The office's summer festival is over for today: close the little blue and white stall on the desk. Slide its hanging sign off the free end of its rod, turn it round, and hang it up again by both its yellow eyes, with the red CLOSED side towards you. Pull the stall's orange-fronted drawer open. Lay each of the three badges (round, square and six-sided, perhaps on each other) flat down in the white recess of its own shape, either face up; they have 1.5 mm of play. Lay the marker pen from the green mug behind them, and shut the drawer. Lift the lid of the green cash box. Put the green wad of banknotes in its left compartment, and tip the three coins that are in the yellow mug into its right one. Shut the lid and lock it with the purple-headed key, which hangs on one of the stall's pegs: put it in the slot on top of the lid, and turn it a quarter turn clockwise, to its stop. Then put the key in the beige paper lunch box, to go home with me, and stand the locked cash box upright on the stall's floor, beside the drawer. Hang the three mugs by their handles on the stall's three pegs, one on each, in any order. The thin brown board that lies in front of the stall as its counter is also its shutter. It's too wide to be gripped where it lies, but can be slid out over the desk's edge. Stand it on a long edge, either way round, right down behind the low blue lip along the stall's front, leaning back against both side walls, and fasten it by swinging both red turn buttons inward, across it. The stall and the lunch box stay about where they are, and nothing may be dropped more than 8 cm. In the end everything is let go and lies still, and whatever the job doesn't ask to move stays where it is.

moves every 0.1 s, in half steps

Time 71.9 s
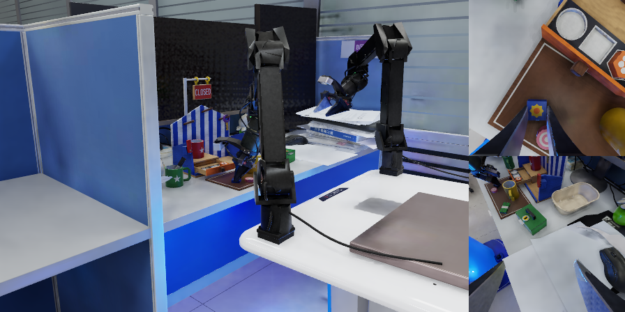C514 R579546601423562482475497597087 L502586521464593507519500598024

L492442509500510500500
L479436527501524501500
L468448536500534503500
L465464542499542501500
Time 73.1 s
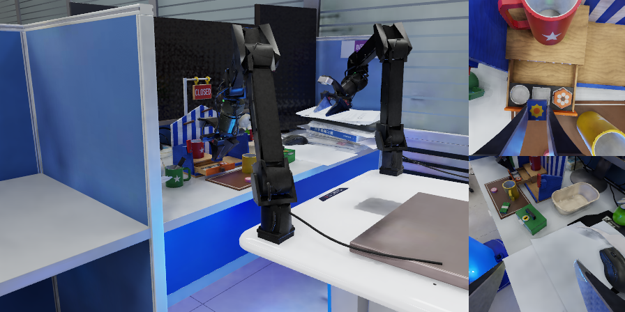C514 R579546601423562482475497597087 L487574538473593525569501572024

L492514518503512500500
L493512517503508500500
L497508511
L500508508
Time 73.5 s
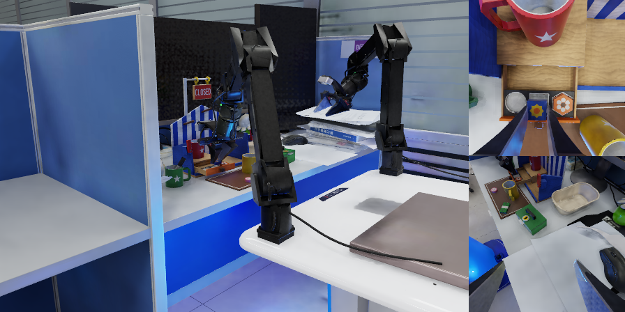C514 R579546601423562482475497597087 L486577539474593526573501568024

L498508507
L498514507
L500514506
L500506506
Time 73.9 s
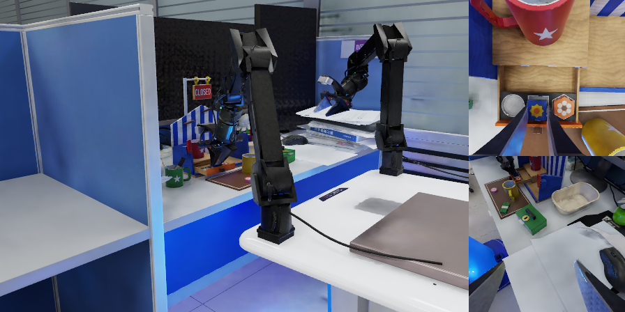C514 R579546601423562482475497597087 L486580539474593526573501568024

L500500506
L500498506
L500498506
L500500506
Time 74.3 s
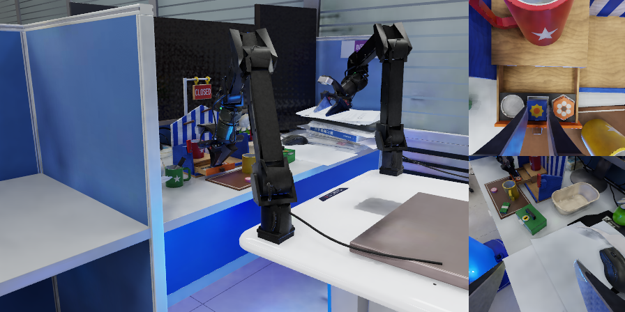C514 R579546601423562482475497597087 L486580540474593527573501568024

L500500503
hold
hold
hold
hold
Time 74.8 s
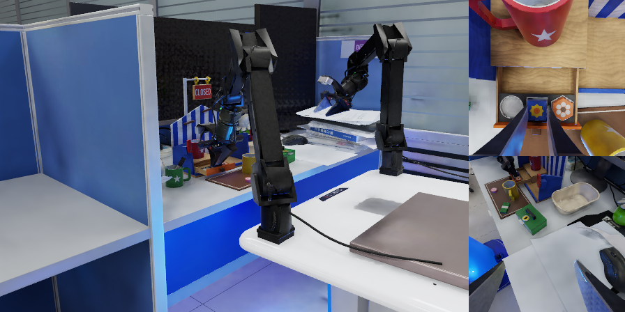C514 R579546601423562482475497597087 L486580540474593527573500568024

L500500500500500500514
L500500500500500500507
hold
hold
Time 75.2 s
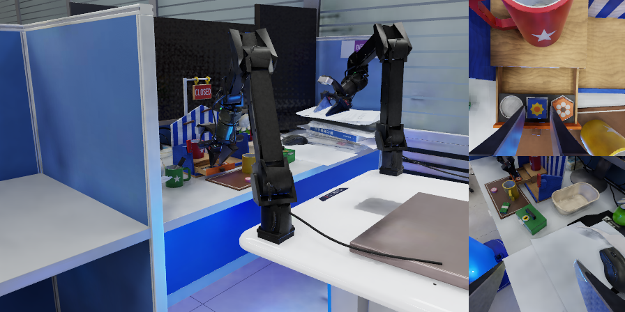C514 R579546601423562482475497597087 L486580540474593527573500568031

hold
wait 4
L509478495501498501500
L518458487501494501500
L541464471504488504500
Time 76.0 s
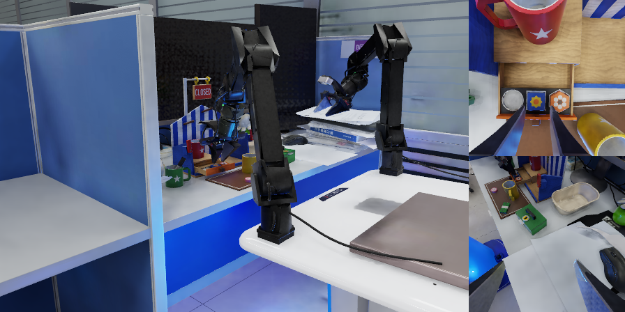C514 R579546601423562482475497597087 L488576539474592528573500569031

L555486459505480506500
L562504455505476506500
L536500474505482506500
L534496475507480507500
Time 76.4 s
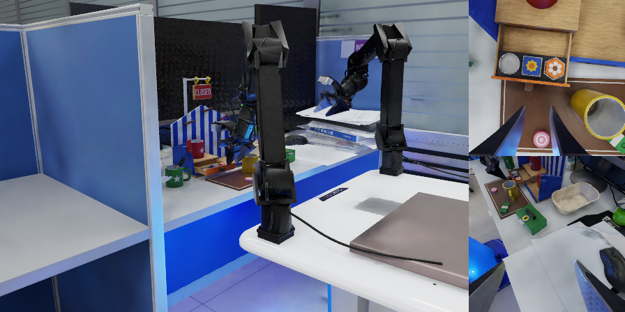C514 R579546601423562482475497597087 L499577532469591526566501575031

L543498467507478507500
L556500461507478507500
L537498472505482506500
L526496475505482506500
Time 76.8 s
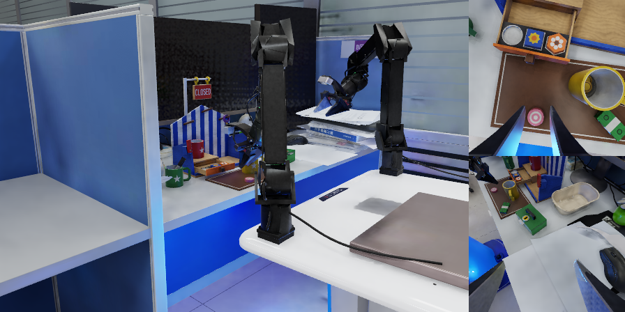C514 R579546601423562482475497597087 L508577526463589526558501581031

L523498474504484504500
L526498475502486506500
L520498480502488506500
L514496482502488506500
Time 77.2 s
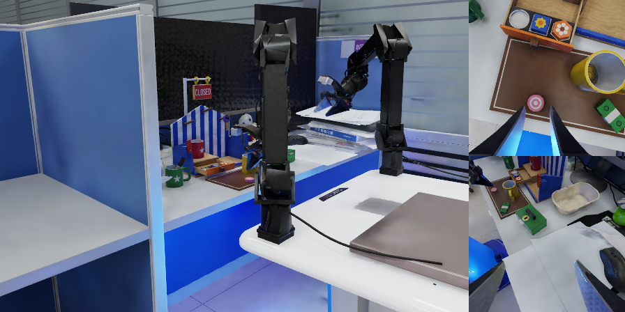C514 R579546601423562482475497597087 L513578523460588524553500585031

L508496485501490504500
L506496486501492504500
L506496486501494504500
L509496486501494504500
